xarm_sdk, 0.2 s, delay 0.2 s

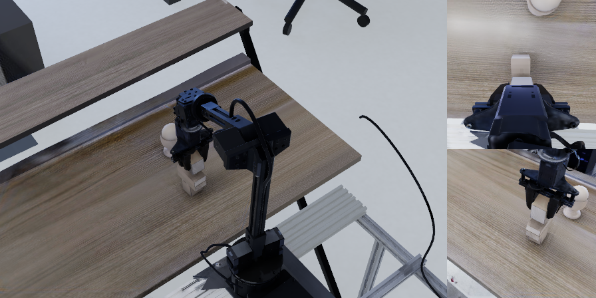R 249 -45 101, -2 0 -100, 3 -100 0, 30. Camera -451 414 1032, 54 -41 -73, -61 -79 0
arm.set_servo_cartesian([249.3, -45.4, 101.2, -179.8, 1.0, 1.6])
arm.set_gripper_position(463)

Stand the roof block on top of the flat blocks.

arm.set_servo_cartesian([254.7, -42.5, 89.2, -180.3, 0.1, 2.2])
arm.set_gripper_position(360)
